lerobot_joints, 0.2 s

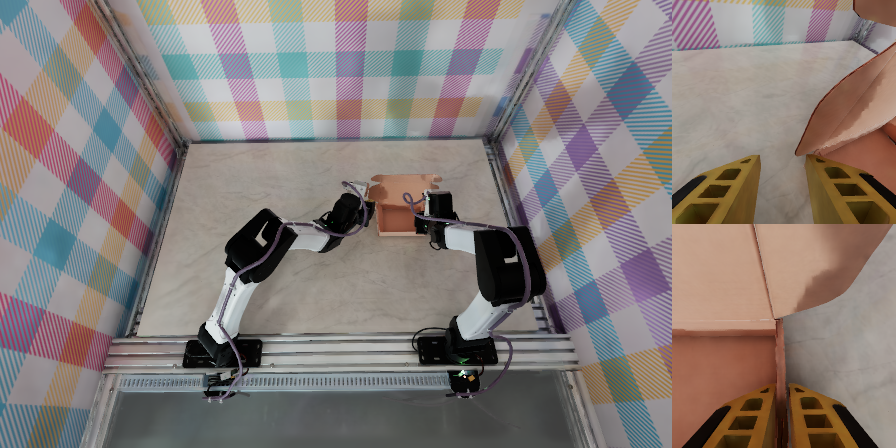R joints 6 96 40 7 4 5, 391 -276 33, 65 -1 -76, -1 -100 0, 6. L joints -45 128 73 30 -13 -16, 441 -85 66, 78 -47 -41, -44 -88 16, 32. Camera -162 0 963, 50 0 -86, -1 -100 -1
{"right_j1.pos": 6.4, "right_j2.pos": 95.8, "right_j3.pos": 40.1, "right_j4.pos": 6.8, "right_j5.pos": 4.4, "right_j6.pos": 5.4, "right_grip.pos": 7, "left_j1.pos": -45.1, "left_j2.pos": 127.7, "left_j3.pos": 72.8, "left_j4.pos": 30.4, "left_j5.pos": -13.1, "left_j6.pos": -16.1, "left_grip.pos": 35}

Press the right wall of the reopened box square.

{"right_j1.pos": 6.4, "right_j2.pos": 95.8, "right_j3.pos": 40.1, "right_j4.pos": 6.8, "right_j5.pos": 4.4, "right_j6.pos": 5.4, "right_grip.pos": 3, "left_j1.pos": -45.1, "left_j2.pos": 126.0, "left_j3.pos": 72.8, "left_j4.pos": 29.8, "left_j5.pos": -13.2, "left_j6.pos": -16.1, "left_grip.pos": 35}
